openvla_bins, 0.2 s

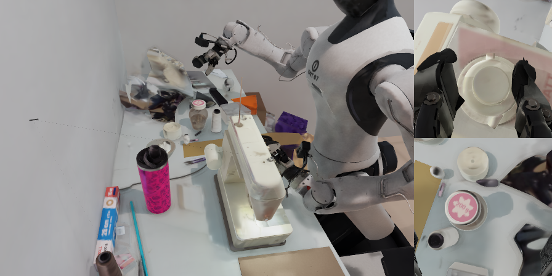R -38 -317 1344, -69 72 5, -48 -51 72, 120. L 220 41 1064, -64 -67 38, -6 54 84, 49. Camera 819, 0 -81 -58

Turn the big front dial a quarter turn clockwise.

128 128 128 128 128 128 255 128 128 129 102 130 125 76
